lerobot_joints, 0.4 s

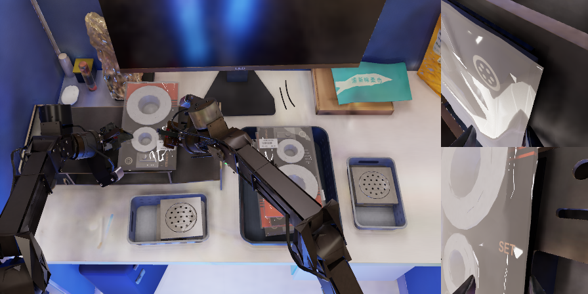R joints 29 139 126 -25 -15 44, 547 66 132, 50 60 -62, 8 -75 -66, 40. L joints 1 127 110 -33 39 162, 557 179 134, 44 -66 -61, 13 72 -68, 38. Camera -7 3 1005, 51 -5 -86, -11 -99 0
{"right_j1.pos": 29.4, "right_j2.pos": 139.4, "right_j3.pos": 126.4, "right_j4.pos": -24.8, "right_j5.pos": -14.8, "right_j6.pos": 44.2, "right_grip.pos": 46, "left_j1.pos": 1.4, "left_j2.pos": 127.2, "left_j3.pos": 110.0, "left_j4.pos": -33.4, "left_j5.pos": 38.8, "left_j6.pos": 162.1, "left_grip.pos": 44}

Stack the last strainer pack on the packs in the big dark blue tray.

{"right_j1.pos": 29.6, "right_j2.pos": 139.4, "right_j3.pos": 126.7, "right_j4.pos": -24.5, "right_j5.pos": -15.9, "right_j6.pos": 44.5, "right_grip.pos": 27, "left_j1.pos": 1.0, "left_j2.pos": 127.1, "left_j3.pos": 110.3, "left_j4.pos": -33.6, "left_j5.pos": 39.4, "left_j6.pos": 162.0, "left_grip.pos": 22}
